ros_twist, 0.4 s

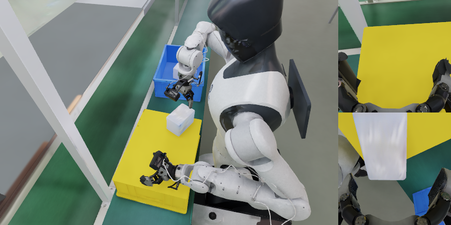R 261 -87 301, 9 25 -96, 86 -51 -6, 119. L 353 246 215, 95 -13 -27, -14 -99 1, 120. Camera 176 645 1042, 13 -66 -74, -98 -19 0

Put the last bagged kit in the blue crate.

right_twist: {linear: {x: -0.027, y: 0.026, z: 0.004}, angular: {x: -0.06, y: -0.03, z: 0.08}}
right_gripper: {position: 0.120}
left_twist: {linear: {x: 0.000, y: 0.000, z: 0.000}, angular: {x: 0.00, y: 0.00, z: 0.00}}
left_gripper: {position: 0.120}
